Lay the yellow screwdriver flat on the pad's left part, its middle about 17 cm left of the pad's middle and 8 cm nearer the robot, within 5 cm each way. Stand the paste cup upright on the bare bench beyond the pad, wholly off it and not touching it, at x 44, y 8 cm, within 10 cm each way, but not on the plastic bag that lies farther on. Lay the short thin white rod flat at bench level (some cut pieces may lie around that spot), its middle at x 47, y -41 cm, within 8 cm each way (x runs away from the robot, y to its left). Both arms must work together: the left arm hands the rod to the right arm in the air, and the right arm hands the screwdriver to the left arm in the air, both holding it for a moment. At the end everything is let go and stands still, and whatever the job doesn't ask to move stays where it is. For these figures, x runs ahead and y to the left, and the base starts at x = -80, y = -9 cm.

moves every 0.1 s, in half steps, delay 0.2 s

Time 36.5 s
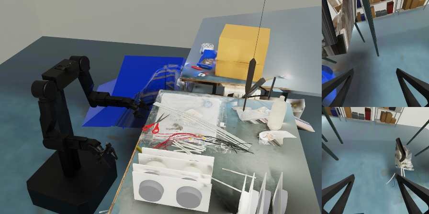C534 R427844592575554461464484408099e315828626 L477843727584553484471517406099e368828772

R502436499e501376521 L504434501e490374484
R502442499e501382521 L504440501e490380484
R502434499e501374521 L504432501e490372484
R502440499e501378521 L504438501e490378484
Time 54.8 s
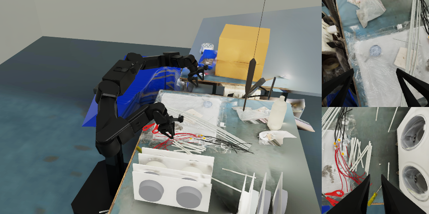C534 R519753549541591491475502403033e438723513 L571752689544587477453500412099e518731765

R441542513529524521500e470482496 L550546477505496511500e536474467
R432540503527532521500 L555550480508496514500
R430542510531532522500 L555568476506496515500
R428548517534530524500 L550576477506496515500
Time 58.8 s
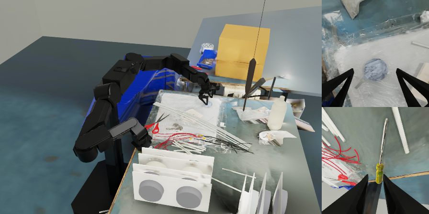C534 R480785560510595531429529436034e412735515 L588783680532593484455500411099e530731752

R498506492 L497520503e503494497
R496504493 L494518502
R498502492 L502506499
R500500492 L500510500
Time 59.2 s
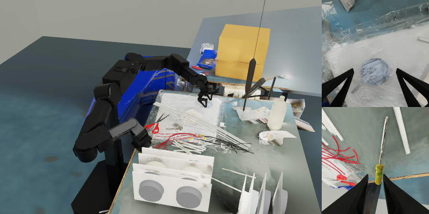C534 R480786560510595531429528436034e412735515 L587787681531594485454501411099e530731751

R500498492e494504502 L498512501
R500498492e494504502 L496514501
L496516501
L494516502
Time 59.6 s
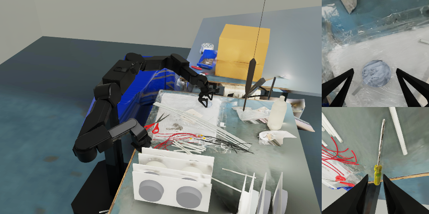C534 R480786559511595529429528436034e412735515 L588787681533593484455501411099e530732751

L494514502
L494510502
L494510502
L494506500
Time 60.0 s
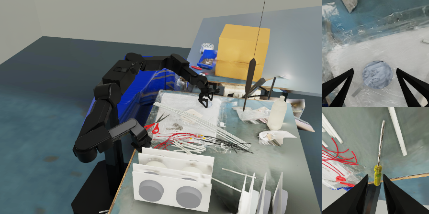C534 R480786559511595529429528436034e412736515 L588789681533593485455501411099e530732751

L496502499
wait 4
R499506498
R502510499
R500510500
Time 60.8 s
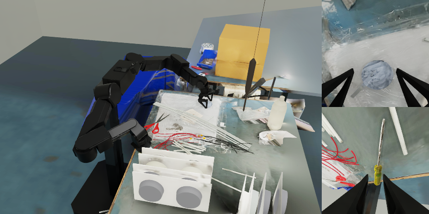C534 R480786559510595530428528436034e412736515 L588789681532594485455501411099e530732751

R502512499
R500516500
R498514501
R500512500
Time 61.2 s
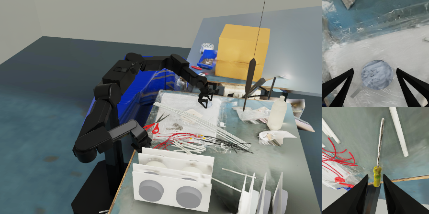C534 R480788559510595530428528436034e411737516 L588789681532594485455501411099e530732751

R501514498
R503512497
R503512497
R503514497
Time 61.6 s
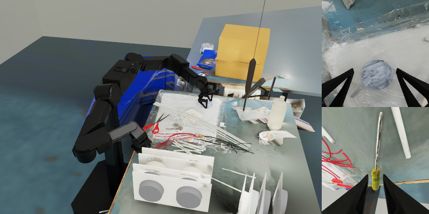C534 R479791560509595531428528436034e411738516 L588789681532594485455501411099e530732751

R501512498
R503512497
R503514497
R501512498
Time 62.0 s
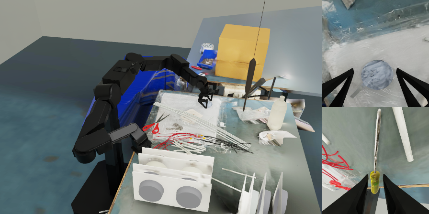C534 R479793559509595531428528436034e411739516 L588789681532594485455501411099e530732751

R500500500
hold
hold
hold
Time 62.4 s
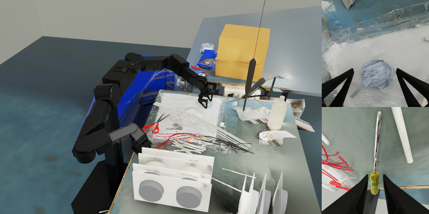C534 R479793559510595531428528436034e411739516 L588789681532594485455501411099e530732751

R500502500500500500476 L500500500501500502460
R500504500500498500476 L501498502500500500460
R500504500500498500486 L502498499500500500469
R499504498500500500491 L502498499500500500488
R500486500499500498491 L502482499500500500488
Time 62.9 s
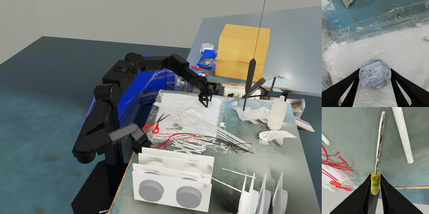C534 R480793560510595531429528436020e411739516 L587790681531594485455500411067e530732751

R501470502499498498491 L502466499500500500488
R514450513501486489490 L521444486499502498490
R527434521502474479490 L543424467496506495490
R537414529502468472490 L582438439496512493490
